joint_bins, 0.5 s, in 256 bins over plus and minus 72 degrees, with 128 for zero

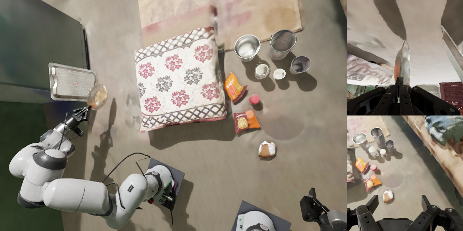R joints -4 -63 -7 -162 -3 126 -10, 349 -333 334, 46 -1 -89, 2 -100 2, 88. L joints 75 39 12 -102 -68 108 -46, 246 862 41, 80 -15 -58, 15 99 -6, 2. Camera 491 -58 961, -11 35 -93, 29 -88 -36

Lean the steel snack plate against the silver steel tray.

128 128 128 128 128 128 128 255 135 133 123 124 102 130 121 0
